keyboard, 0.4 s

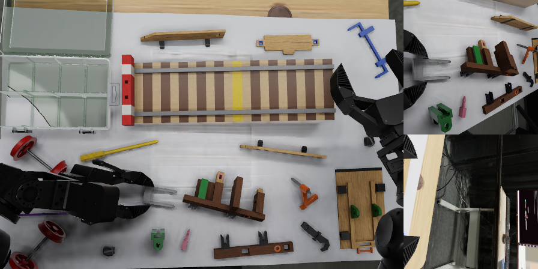R 327 569 179, -27 29 92, 96 3 28, 94. L -45 676 -69, 69 71 -12, -17 0 -99, 32. Camera 699, 9 99 7, 100 -9 0

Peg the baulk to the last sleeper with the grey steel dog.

L> d15 r62 w38 i7 e2 x32
